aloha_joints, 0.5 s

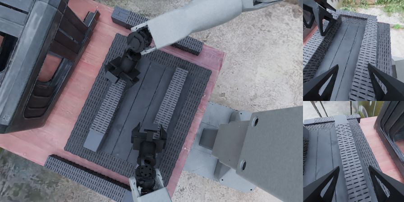R joints -31 -43 55 91 -25 -24 35, 580 -69 158, 26 69 -67, 95 -32 3, 77. L joints 20 53 -58 -114 23 27 28, 405 43 167, 17 -71 -68, -98 -20 -3, 77. Camera 397 37 967, 4 -11 -99, -95 -32 -1
[0.344, 0.927, -1.012, -1.983, 0.406, 0.471, 0.482, 0.86, -0.533, -0.753, 0.961, 1.584, -0.430, -0.421, 0.613, 0.85]

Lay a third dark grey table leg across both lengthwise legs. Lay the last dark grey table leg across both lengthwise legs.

[0.204, 0.981, -0.857, -1.974, 0.519, 0.448, 0.315, 0.87, -0.341, -0.829, 0.787, 1.693, -0.524, -0.455, 0.400, 0.87]
